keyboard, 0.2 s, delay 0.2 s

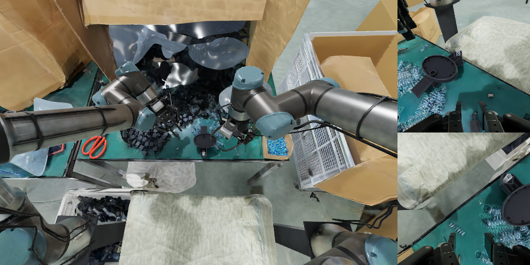R 114 654 266, 0 99 -15, -78 9 62, 46. L -125 687 326, 51 73 -46, -76 12 -64, 28. Camera 742, -4 91 42, 100 4 0

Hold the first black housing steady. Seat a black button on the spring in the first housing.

R> x1
